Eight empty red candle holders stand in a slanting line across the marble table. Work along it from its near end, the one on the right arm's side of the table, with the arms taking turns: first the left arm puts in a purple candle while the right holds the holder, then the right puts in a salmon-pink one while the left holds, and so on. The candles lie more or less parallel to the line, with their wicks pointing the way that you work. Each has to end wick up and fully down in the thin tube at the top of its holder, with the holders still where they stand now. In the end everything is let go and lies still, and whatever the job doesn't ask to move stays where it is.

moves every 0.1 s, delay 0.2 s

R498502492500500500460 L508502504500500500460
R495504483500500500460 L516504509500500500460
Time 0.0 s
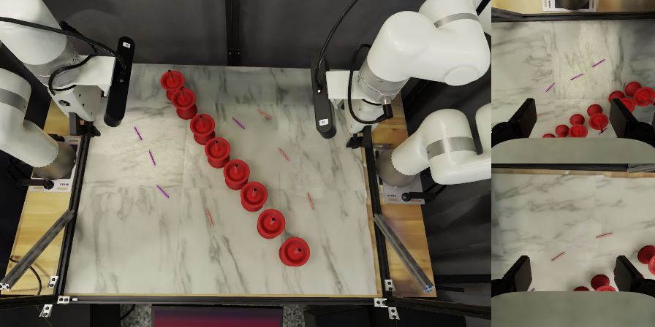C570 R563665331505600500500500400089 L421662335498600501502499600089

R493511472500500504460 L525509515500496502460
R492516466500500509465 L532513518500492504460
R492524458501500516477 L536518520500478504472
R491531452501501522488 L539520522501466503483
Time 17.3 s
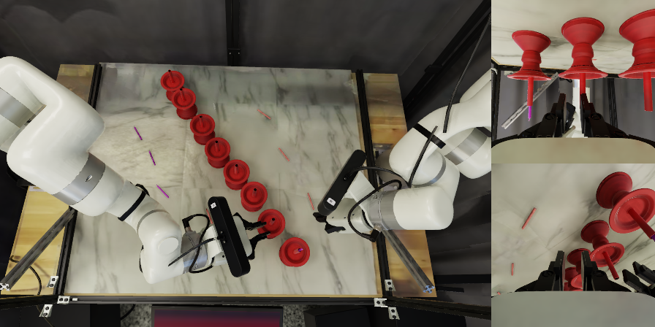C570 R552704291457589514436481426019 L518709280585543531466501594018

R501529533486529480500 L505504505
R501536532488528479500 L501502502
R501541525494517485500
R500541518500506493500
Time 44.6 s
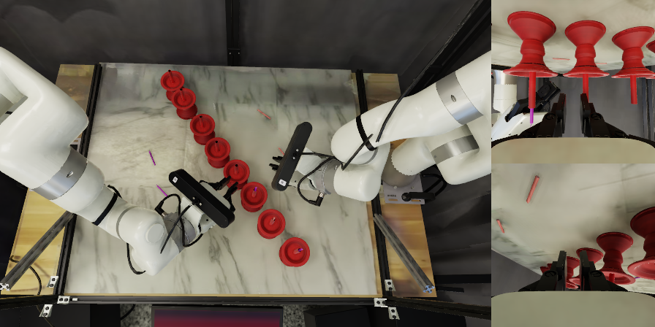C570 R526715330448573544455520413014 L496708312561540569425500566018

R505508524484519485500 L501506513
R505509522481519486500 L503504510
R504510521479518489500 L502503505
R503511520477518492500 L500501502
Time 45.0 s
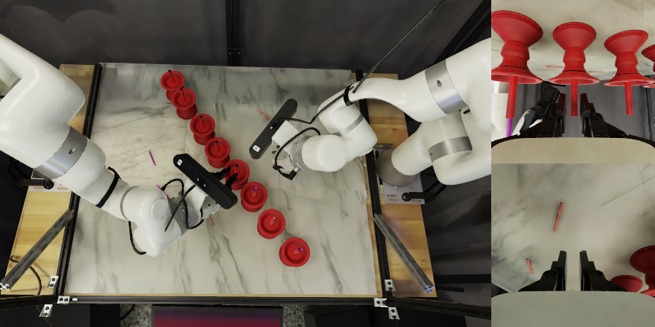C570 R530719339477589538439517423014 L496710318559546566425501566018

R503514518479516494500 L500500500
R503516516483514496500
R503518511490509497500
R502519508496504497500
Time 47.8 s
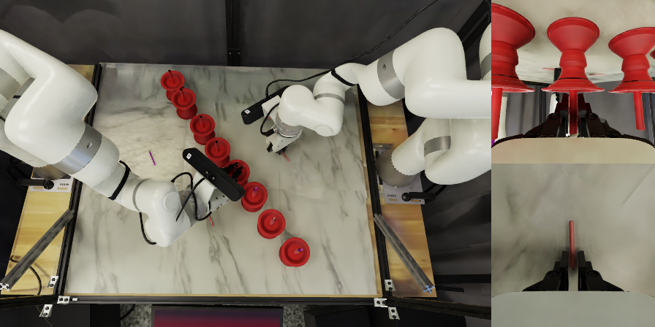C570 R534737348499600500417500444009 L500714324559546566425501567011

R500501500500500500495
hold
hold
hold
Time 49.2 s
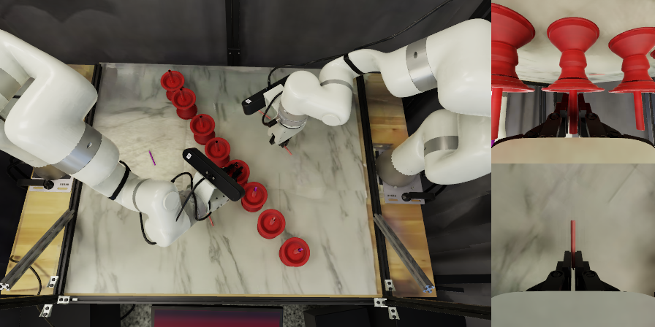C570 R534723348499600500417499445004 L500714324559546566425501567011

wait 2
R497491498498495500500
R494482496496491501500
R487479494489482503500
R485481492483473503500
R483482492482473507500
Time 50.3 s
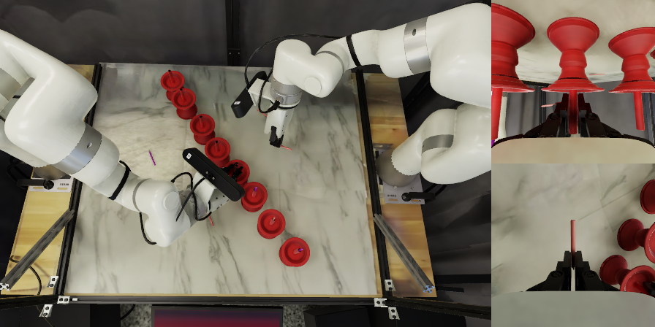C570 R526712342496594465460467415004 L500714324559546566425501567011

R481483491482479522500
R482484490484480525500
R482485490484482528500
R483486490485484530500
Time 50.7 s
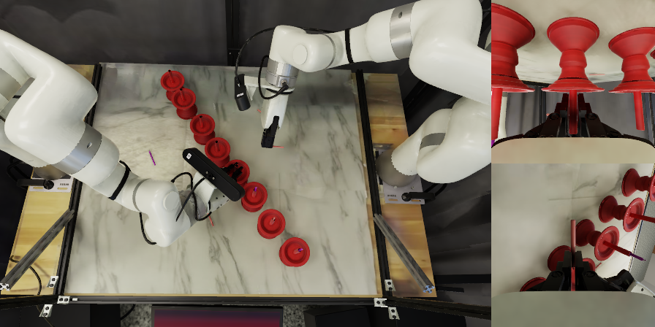C570 R519705337485577438507438422004 L500714324559546566425501567011

R483487491486487531500
R484487490487490532500
R484489491488492533500
R486491491490495534500
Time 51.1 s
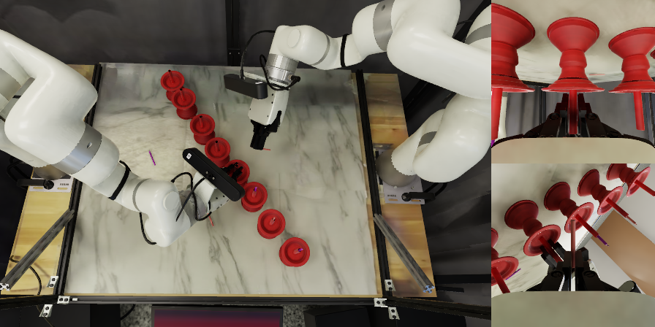C570 R511698332471551419554439442004 L500714324559546566425501567011

R486492491491498535500
R489494490493500531500
R490497491495502527500
R491497491496502523500
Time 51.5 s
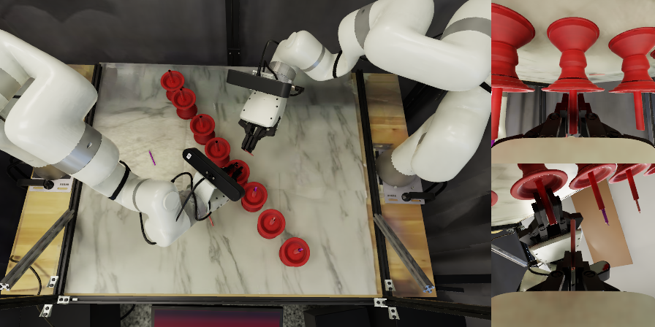C570 R504693328457520412583471453004 L500714324559546566425501567011

R492499491497502518500
R491502491499501511500
R492504489500500506500
R495502494
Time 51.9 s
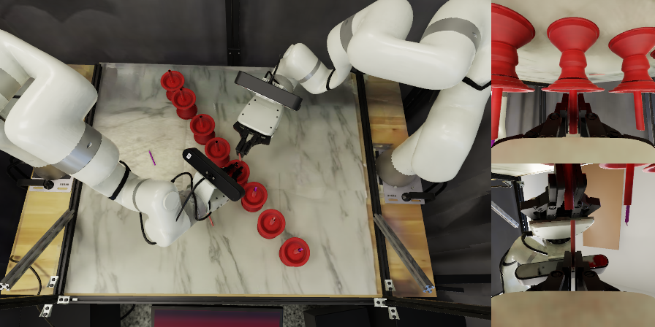C570 R500691325451502413587496451004 L500714324559546566425501567011

R499501498
hold
hold
R500500500
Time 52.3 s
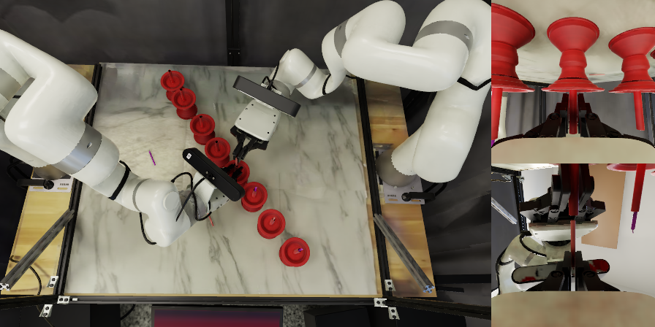C570 R498692323451500413587500451004 L500714324559546566425501567011

R501501500
hold
R500502500
R500503500
R500503500
R500502500
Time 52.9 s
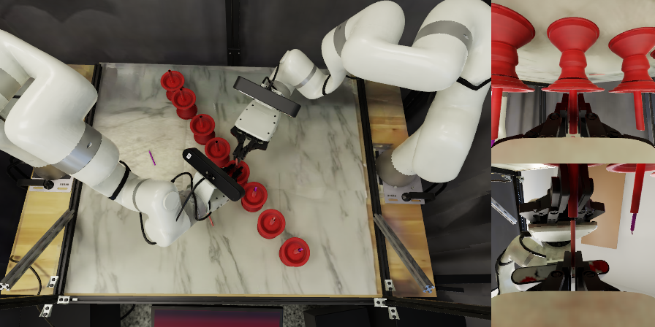C570 R498693323451500413587500451004 L500714324559546566425501567011

hold
R500502500
R500502500
R500502500
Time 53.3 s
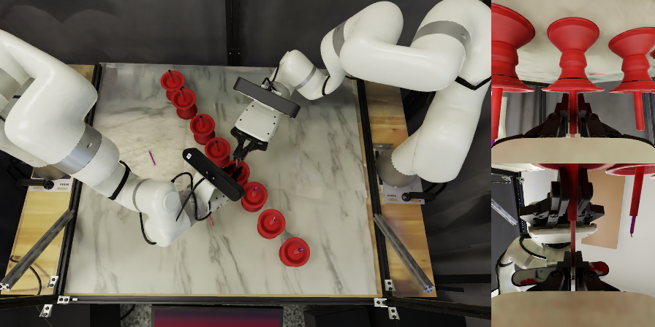C570 R498694323451500413587500451004 L500714324559546566425501567011

R500502500
R500501500
hold
hold
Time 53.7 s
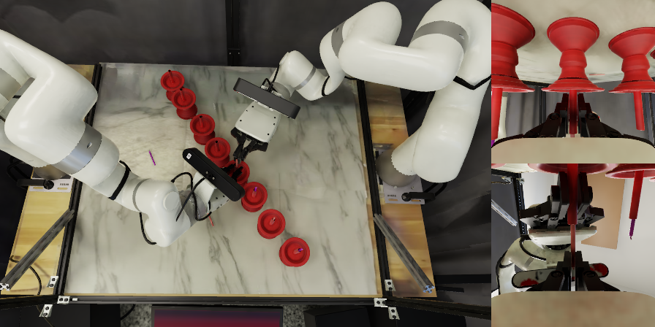C570 R499695323451500413587500451004 L500714324559546566425501567011

hold
R500503500
R500506500
R500509500
R500511500
R500511500
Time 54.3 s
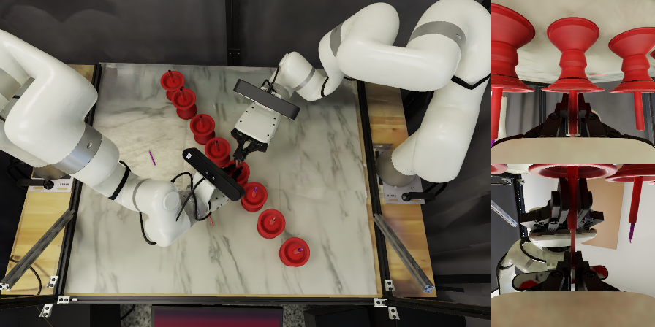C570 R499696323451500413587500451004 L500714324559546566425501567011

R500510500
R500507500
R500505500
R500503500500500500515
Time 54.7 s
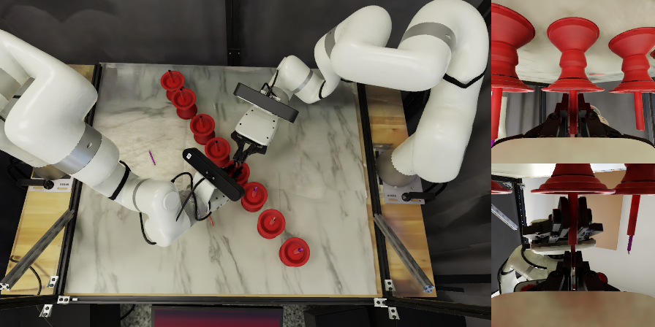C570 R499700323451500413587500451004 L500714324559546566425501567011

R500502500500500499515
R500501500500500500512
hold
hold
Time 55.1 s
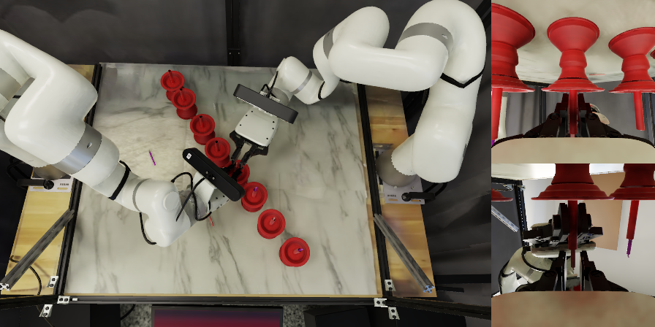C570 R499701323451500413587500451015 L500714324559546566425501567011

hold
hold
R503500506 L500500500500500500509
R506500512 L500500500500500500509
R506501520502501498500 L495496494500500500507
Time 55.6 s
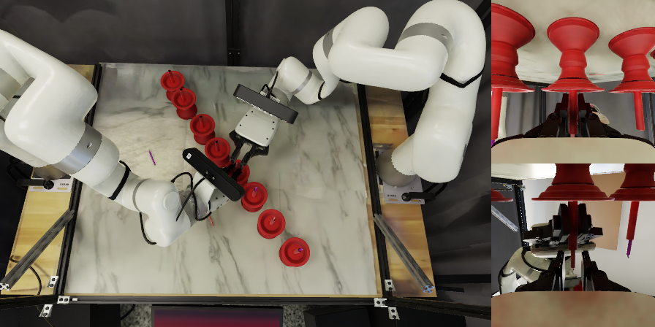C570 R499701323451500413587500451019 L500714324559546566425501567011

R506502525505502496500 L490492489
R498502527511505493500 L477491491495496501500
R492503525516507489500 L466493497489491501500
R487502521518506489500 L458496506482483502500
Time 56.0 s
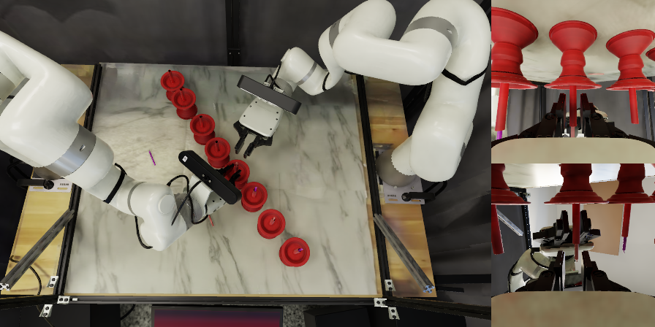C570 R501702330451504413587499451019 L498713321559547566425501566018

R484504519518506489500 L452500513476478503500
R482505517518507489500 L450502519475477502500
R481505514518507489500 L448503522476478502500
R482506508515505491500 L447506524477478503495
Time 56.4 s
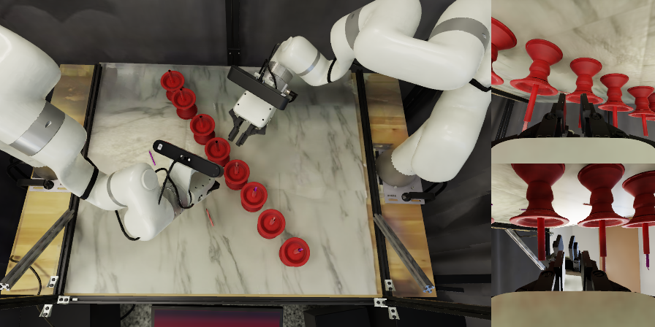C570 R496706341446538425580497440019 L478713324538569562410513541018

R484506504513504493500 L446507524477478503495
R487508499508502495500 L446509524477479503500
R488507495503501498500 L447511525477479503500
R494507497 L450514524477477503500
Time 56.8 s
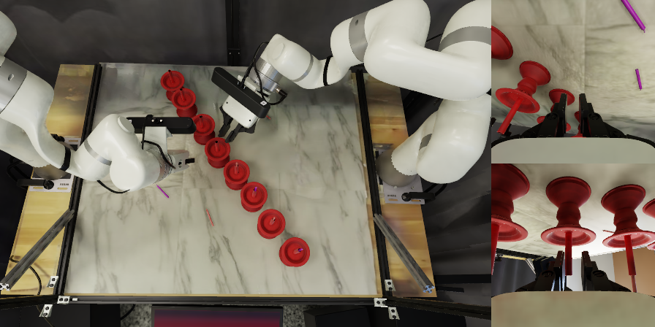C570 R489709344447560440575499434019 L457716333516589542401516503015

R498502499 L452515523476476503500
L459518519480481503500
L466520516485485502500
L478520510492491501500
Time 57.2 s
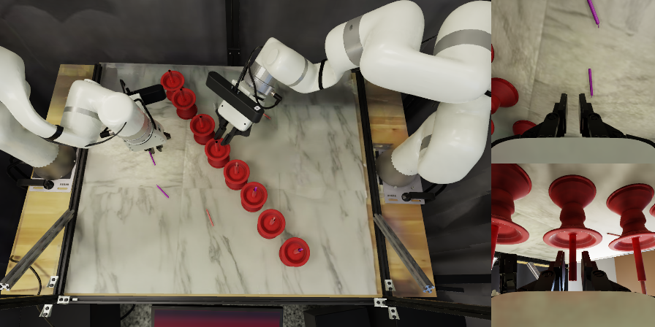C570 R487711343447561441574499433019 L437722342502599511406506468014

L487519506498496501500
L493512502
L496505500
hold
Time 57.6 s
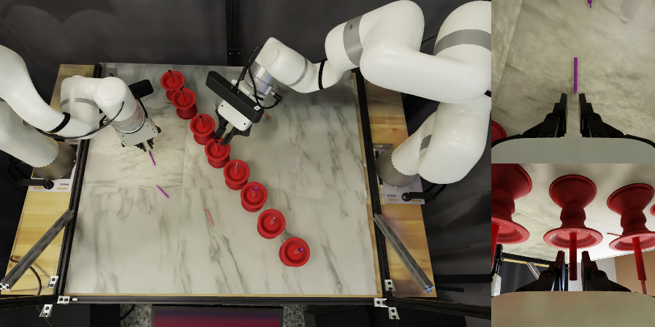C570 R486711343447561441574499433019 L429729346500600501410501457014

hold
R498503498 L501505499
R496506495 L502509497
R495508493 L501513496
R494507493 L501514496
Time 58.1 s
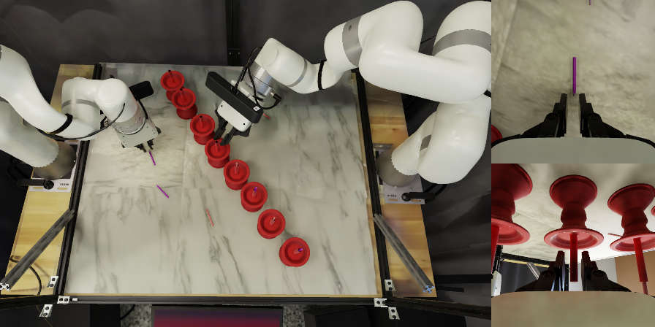C570 R486711343447561441574499433019 L430731346500600501410501457014

R495506494 L499512497
R496505495 L499509498
R498503497500499501495 L499506499500500500495
R499501498500499501495 L499504499500500500495
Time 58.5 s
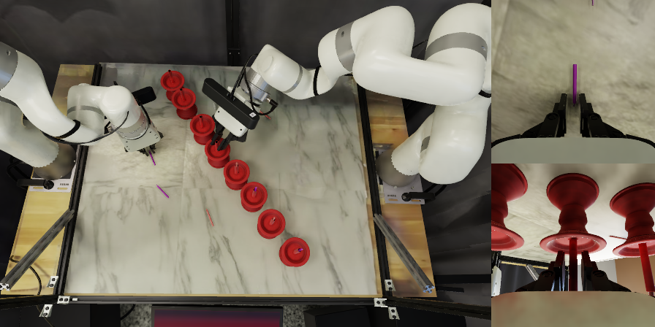C570 R484714341447561441574499433019 L430735345500600501410501457014

R499500499500500500495 L499502500
R499500500500500500495 L500499499
R500500500500500500495 L498499499
hold
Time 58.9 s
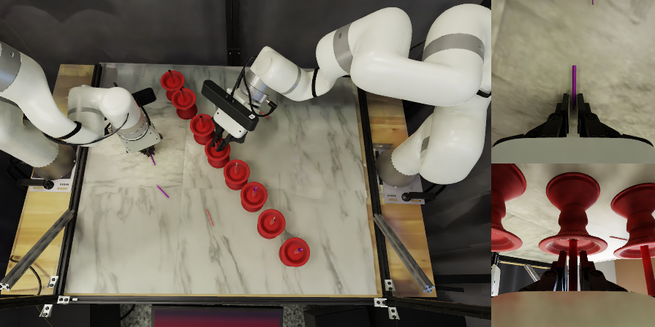C570 R483715340447561441574500433014 L430737345500600501410501457009

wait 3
L500501500
hold
L500502500
L500502500
L500502500
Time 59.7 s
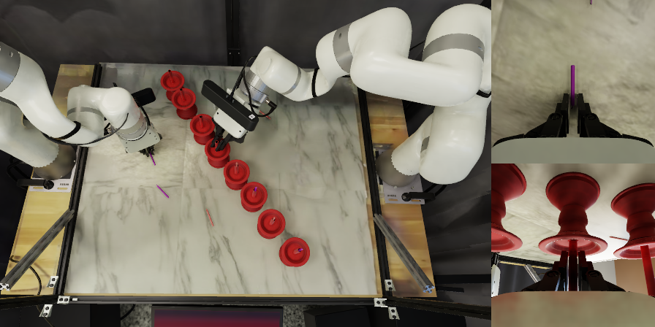C570 R483715340447561441574500433011 L430737345500600501410501457009

L500500500
hold
hold
hold
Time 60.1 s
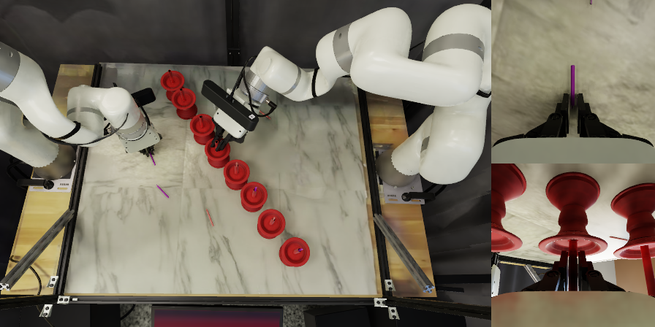C570 R483715340447561441574500433011 L430737345500600501410501457009

hold
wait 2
L501501500500500500495
L501501500500500500495
L500500500
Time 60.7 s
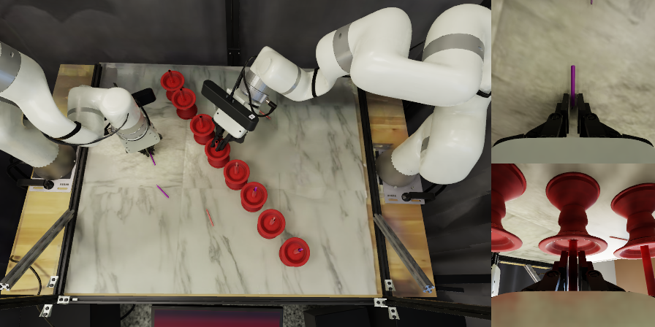C570 R483715340447561441574500433011 L430737345500600501410501457009

L500500500500500500506
L500500500500500500506
L500499500500500500505
hold
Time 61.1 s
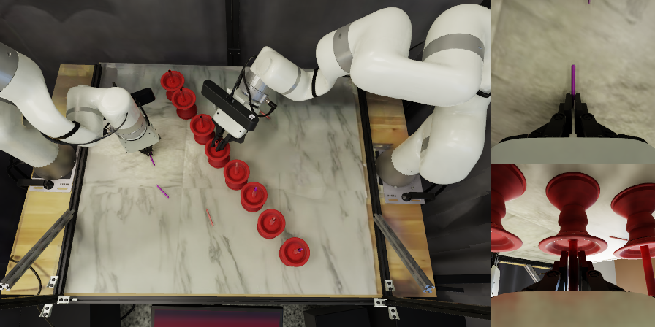C570 R483715340447561441574500433011 L429736345500600501410501457003

L501500500500500500495
L501500500500500500495
hold
hold
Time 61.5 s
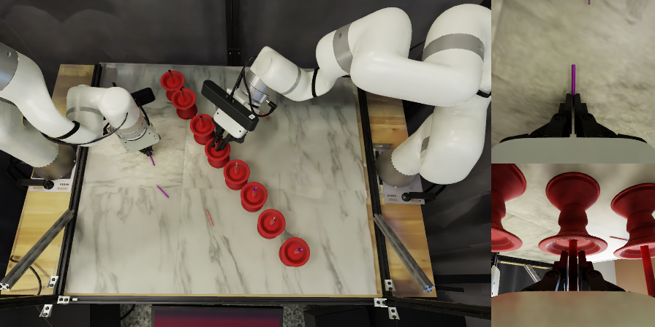C570 R483715340447561441574500433011 L429736345500600501410501457001

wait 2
L500493500
L500486500
L502478501
L503473501
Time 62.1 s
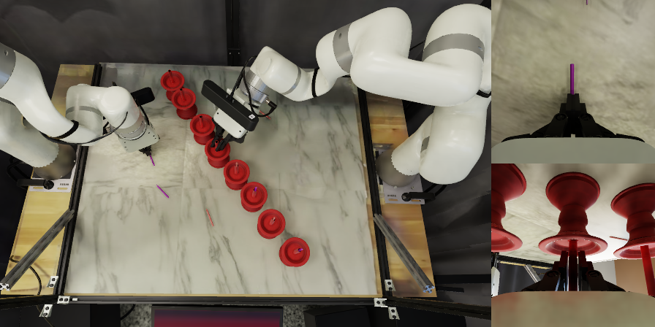C570 R483715340447561441574500433011 L429735344499600501410500457000

L504472501
L504474501
L503485501
L503494501
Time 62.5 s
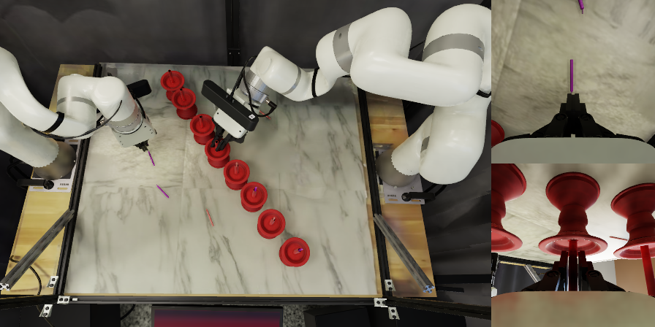C570 R483715340447561441574500433011 L429725344499600501410499457000

hold
hold
L500505500500500500513
L500509499500500500513
L498517499500500501511
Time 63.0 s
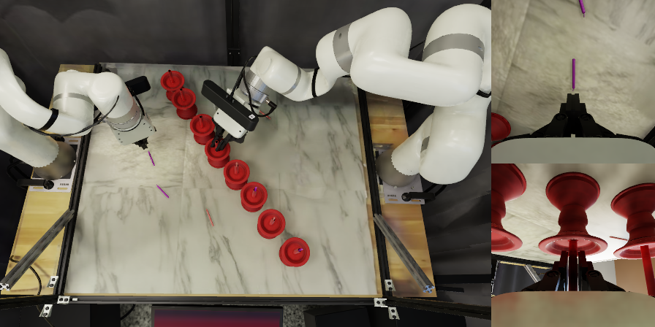C570 R483715340447561441574500433011 L430723345500600501410501457001

L499522499
L497524499
L497524499
L497520499
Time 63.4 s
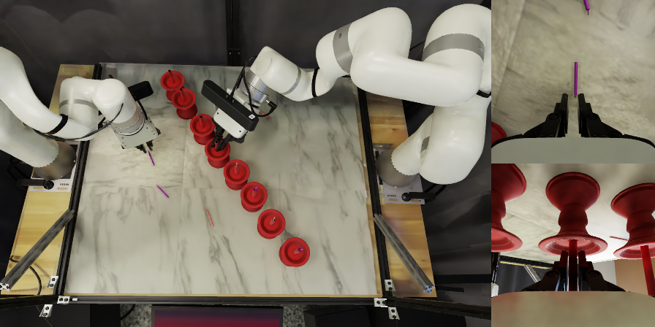C570 R483715340447561441574500433011 L430729344501600501410501457012

L497515499
L498509500
L499505500
L500502500
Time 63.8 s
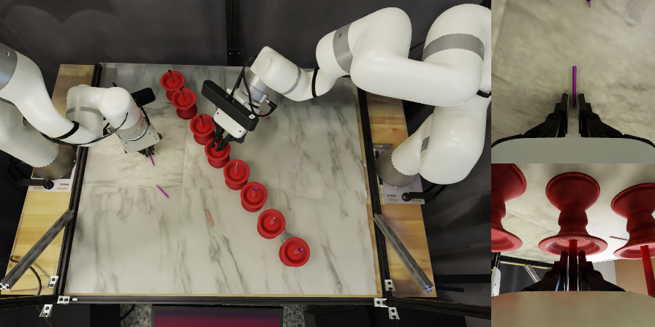C570 R483715340447561441574500433011 L430736344500600501410501457012

hold
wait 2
L499501500500500500495
L499500500500500500495
L499500500500500500495
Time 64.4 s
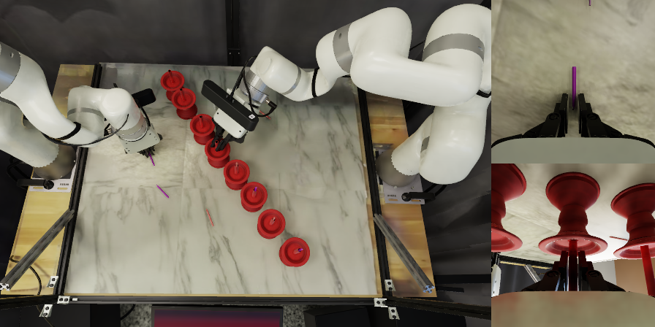C570 R483715340447561441574500433011 L430737344500600501410500457011

L500500500500500500495
hold
hold
hold
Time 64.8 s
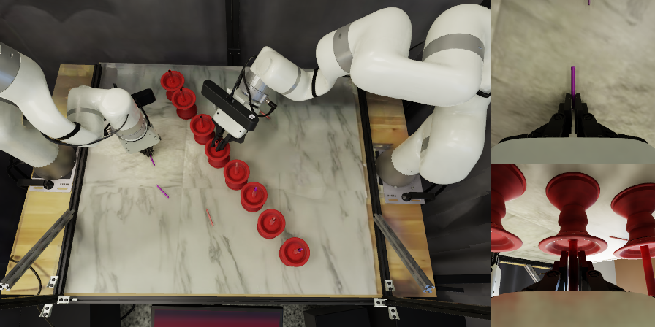C570 R483715340447561441574500433011 L429737344500600501410500457003

hold
L500493500500500500508
L500486500
L503478500
L503474500
L504473501
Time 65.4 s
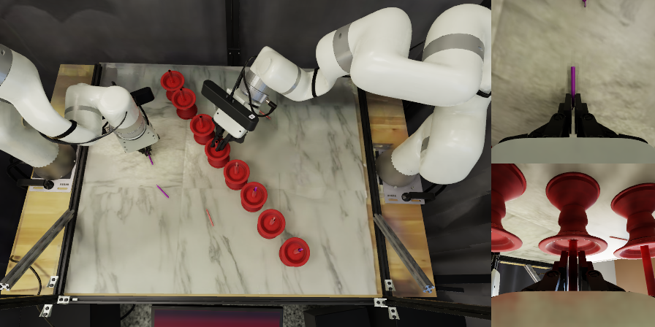C570 R483715340447561441574500433011 L429734344499600501410499457004

L504474501
L503484501
L503494500
hold
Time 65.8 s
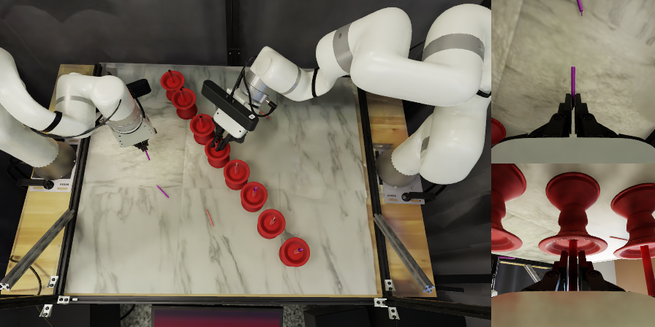C570 R483715340447561441574500433011 L429724344499600501410500457004

hold
L505491500503502500500
L510482499506503500500
L521478497516507500500
L527479497525510501500
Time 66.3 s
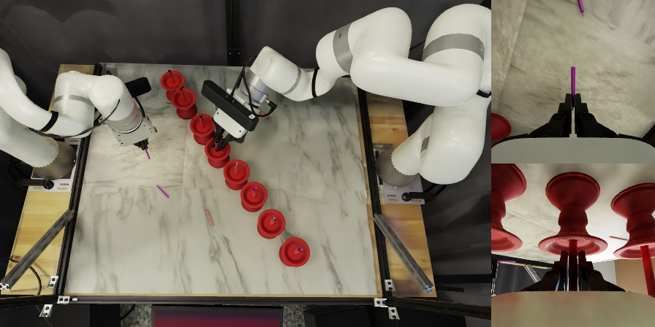C570 R483715340447561441574500433011 L430721344499600504409501458004

L531480494527512501500
L533481494527512501500
L536481493527512502500
L537480492527511502500
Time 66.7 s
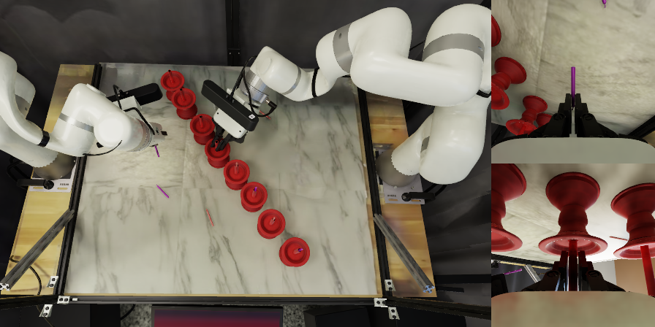C570 R483715340447561441574500433011 L440713344501592539404512473004

L539480491527511501500
L540481492527511502500
L539482492527511502500
L539483492527511502500
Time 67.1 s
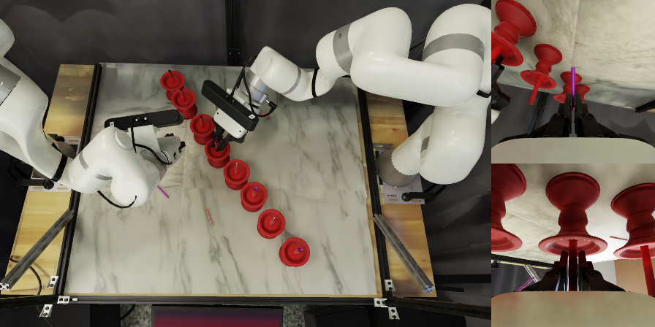C570 R483715340447561441574500433011 L455703342509568573402517496004

L536485493527511502500
L535488494528511502500
L529491496525510502500
L524495497522508502500
